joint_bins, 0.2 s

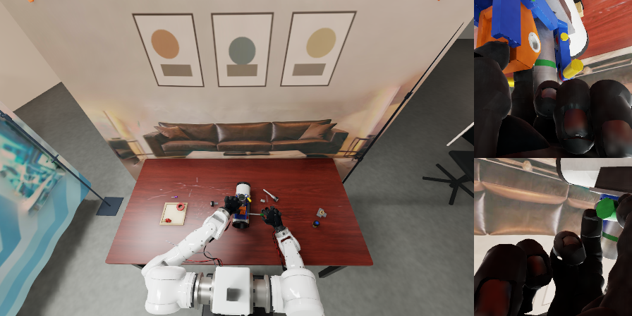R joints -107 -72 85 -93 -90 -15 -43, 424 -143 143, 41 61 -68, -83 -6 -55, 11, tips -46 -142 167, -20 -158 155, -30 -151 102, -14 -149 95, -2 -130 70. L joints 75 -59 -44 -117 68 24 -29, 437 -12 195, 11 -54 -84, 99 -5 16, 12, tips -16 142 197, -6 155 185, -1 133 118, 2 131 100, 14 126 83. Camera -71 -30 1282, 63 4 -77, 4 -100 -2

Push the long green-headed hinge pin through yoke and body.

128 127 127 127 127 129 129 8 128 128 128 128 128 128 128 128 128 128 128 128 128 128 128 128 128 128 128 128 128 128 20 128 128 128 128 128 128 128 128 128 128 128 128 128 128 128
